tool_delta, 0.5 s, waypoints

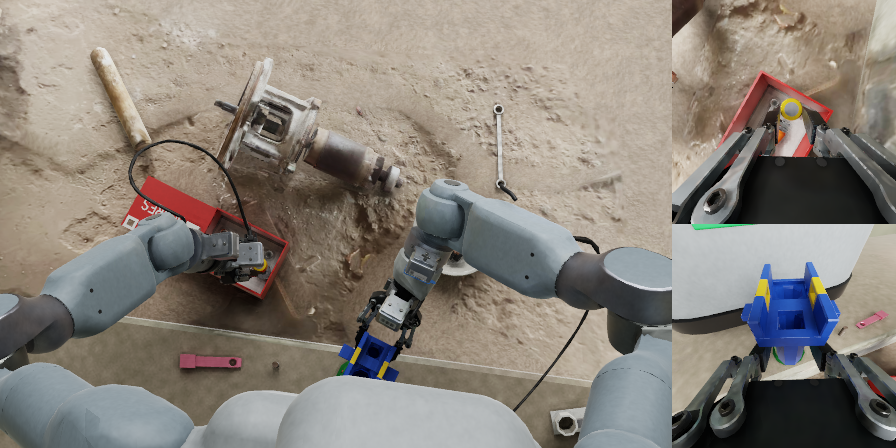R 59 1339 53, -39 55 -74, -89 -1 46, 53. L -150 1478 235, 42 91 4, 6 2 -100, 29. Camera 1551, 0 98 21, 100 0 0

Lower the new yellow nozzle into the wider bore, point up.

R498498498500500500502 L554505435487516476471
